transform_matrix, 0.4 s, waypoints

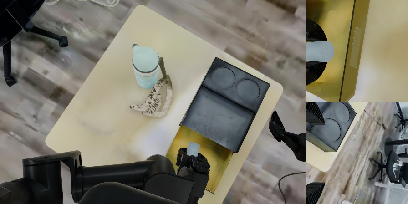R 364 -341 180, 77 20 -61, 25 -97 0, 105. L 186 -103 43, 31 -4 -95, 12 99 0, 35. Camera 161 18 961, 18 4 -98, 21 -98 0
right matrix: 0.589 0.251 0.768 0.364 0.150 -0.968 0.201 -0.341 0.794 -0.003 -0.608 0.180; gripper: 0.105
left matrix: -0.943 0.119 0.312 0.186 0.112 0.993 -0.038 -0.103 -0.314 -0.001 -0.949 0.043; gripper: 0.035

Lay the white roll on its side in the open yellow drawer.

left matrix: -0.942 0.117 0.314 0.187 0.111 0.993 -0.037 -0.104 -0.316 0.000 -0.949 0.031; gripper: 0.000
